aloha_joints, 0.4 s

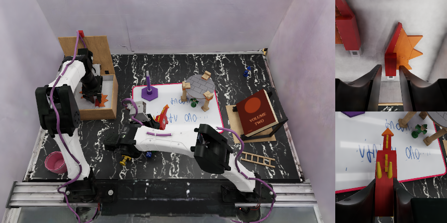R joints 77 128 111 -78 67 72, 237 57 146, 88 -26 -39, -9 -91 40, 20. L joints 4 119 96 -58 0 0, 400 332 72, 16 0 -99, 6 -100 1, 28. Camera -168 12 930, 51 -1 -86, 0 -100 1
[0.067, 2.069, 1.676, -1.012, -0.003, 0.008, 0.31, 1.342, 2.241, 1.932, -1.368, 1.165, 1.251, 0.22]

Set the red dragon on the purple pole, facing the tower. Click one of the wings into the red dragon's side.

[0.069, 2.072, 1.669, -0.994, -0.003, 0.009, 0.00, 1.342, 2.241, 1.932, -1.368, 1.170, 1.251, 0.00]
